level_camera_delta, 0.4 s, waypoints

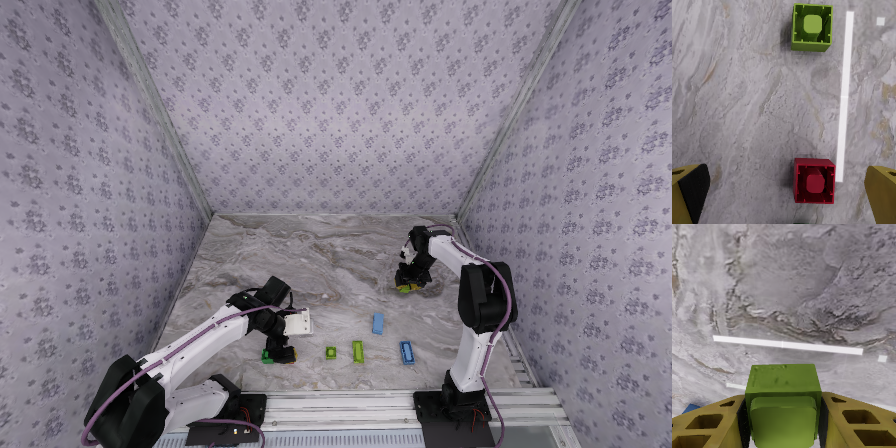R 263 821 467, -20 98 -7, 98 20 2, 31. L -101 792 273, 43 90 -1, 8 -5 -100, 81. Camera 875, 2 73 68, 100 -3 0

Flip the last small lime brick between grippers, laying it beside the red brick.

R441458474503500540489 L526470516505504465500
